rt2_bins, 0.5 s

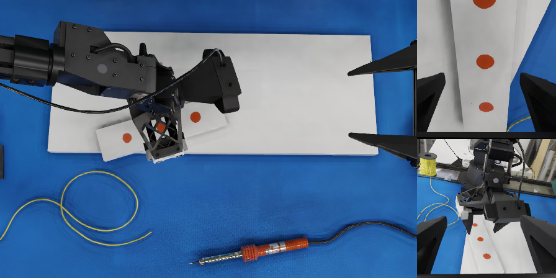R -7 -182 284, -2 100 -2, 98 2 18, 65. L 18 73 69, 0 0 -100, -95 -31 0, 65. Camera -150 4 771, 20 -2 -98, 2 -100 2

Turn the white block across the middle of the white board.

0 128 128 128 128 128 128 0 126 131 119 128 128 129 0
